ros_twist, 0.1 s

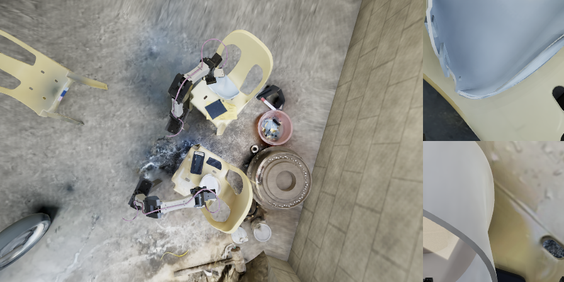R 347 -87 157, -4 -8 -100, -80 -59 8, 54. L 87 642 159, 4 7 -100, 61 -79 -3, 59. Camera 309 198 1494, -2 4 -100, 90 43 0

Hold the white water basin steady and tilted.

right_twist: {linear: {x: -0.004, y: -0.005, z: -0.064}, angular: {x: 0.00, y: 0.00, z: 0.00}}
right_gripper: {position: 0.055}
left_twist: {linear: {x: 0.029, y: -0.130, z: 0.045}, angular: {x: 0.04, y: -0.14, z: -0.31}}
left_gripper: {position: 0.060}
